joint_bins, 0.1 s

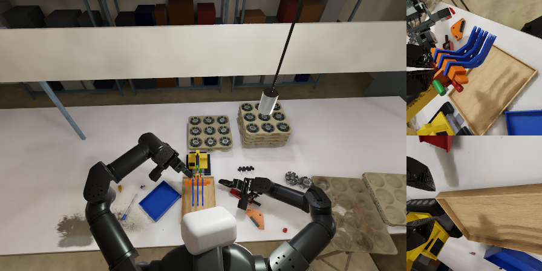R joints -87 -59 116 -99 40 -12 4, 513 -131 93, 45 63 -64, 2 71 71, 44. L joints -114 36 -99 -85 -74 -72 20, 463 56 299, -3 -49 -87, 80 51 -32, 0. Camera -57 16 1258, 64 -3 -77, -5 -100 0

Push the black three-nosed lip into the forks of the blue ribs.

127 137 127 148 145 116 142 122 128 128 128 128 128 128 128 0
